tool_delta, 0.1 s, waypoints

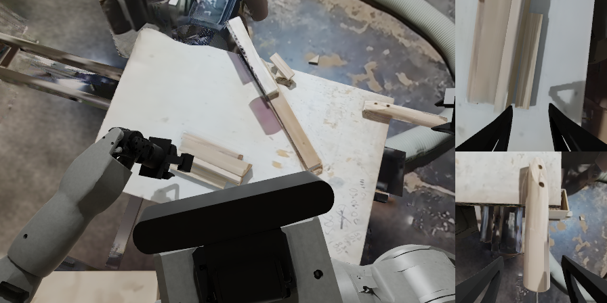R 568 1037 369, -50 85 16, 27 -2 96, 69. L -160 1036 230, 36 93 -5, -23 4 -97, 44. Camera 1115, -1 97 25, 100 1 0

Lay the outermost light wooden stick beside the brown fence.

R494507493502498498502 L505501504496499506501
